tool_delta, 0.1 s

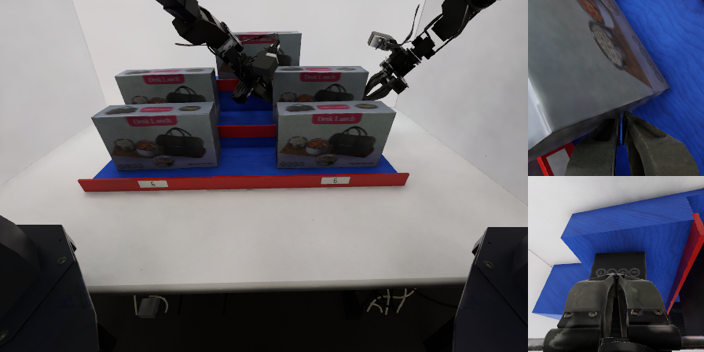R 273 208 625, -55 81 22, -24 10 -97, 0. L 13 207 642, 58 78 24, -53 58 -61, 0. Camera 317, -1 60 80, 100 1 0

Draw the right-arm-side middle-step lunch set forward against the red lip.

R475515513495496496500 L531501510500504501500
